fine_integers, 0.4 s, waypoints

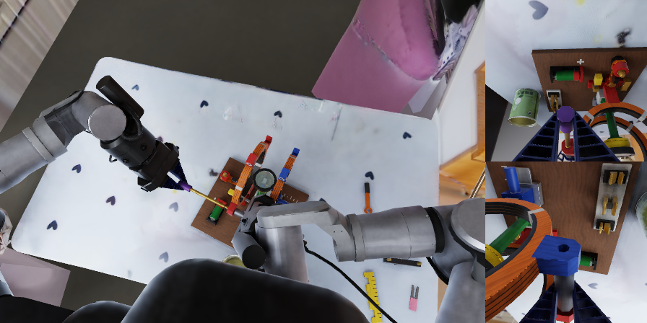R 294 17 158, 30 20 -94, -94 23 -25, 17. L 337 190 158, -11 -44 -89, 97 -25 0, 16. Camera 140 -12 915, 36 8 -93, 23 -97 0
29437,1667,15827,-17560,21562,-492,1684,33653,18982,15771,22130,17196,-5268,1584

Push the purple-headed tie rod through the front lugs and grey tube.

29417,1682,15831,-17569,21540,-495,0,33383,18071,15754,22090,17130,-5322,0
